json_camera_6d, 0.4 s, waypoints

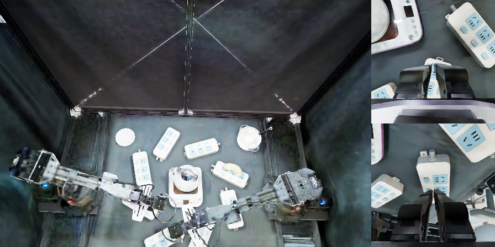R -15 431 1057, -46 51 73, 36 86 -37, 0. L -137 347 1091, 35 48 80, -22 88 -43, 0. Camera 1247, 2 -44 -90
{"right": {"position": [-0.015, 0.431, 1.057], "rotation": [0.814, -0.089, 0.574, 0.356, 0.858, -0.370], "gripper": 0.000}, "left": {"position": [-0.137, 0.347, 1.091], "rotation": [0.912, 0.025, -0.410, -0.218, 0.875, -0.432], "gripper": 0.000}}

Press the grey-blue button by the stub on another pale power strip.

{"right": {"position": [-0.072, 0.429, 1.042], "rotation": [0.851, 0.059, 0.522, 0.217, 0.865, -0.452], "gripper": 0.000}, "left": {"position": [-0.182, 0.337, 1.101], "rotation": [0.931, 0.017, -0.364, -0.190, 0.876, -0.443], "gripper": 0.000}}
